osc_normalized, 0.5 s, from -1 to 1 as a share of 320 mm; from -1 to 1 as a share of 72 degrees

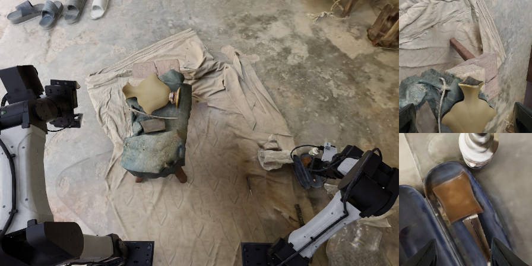R 339 -505 58, 35 0 -94, -23 -97 -9, 45. L 416 360 456, 65 1 -76, 76 -6 65, 82. Camera 56 -10 1031, 41 1 -91, 1 -100 0

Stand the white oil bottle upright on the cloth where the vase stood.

[0.116, 0.003, 0.081, 0.037, 0.106, -0.404, -0.25, 0.000, 0.000, 0.000, 0.000, 0.000, 0.000, -0.67]
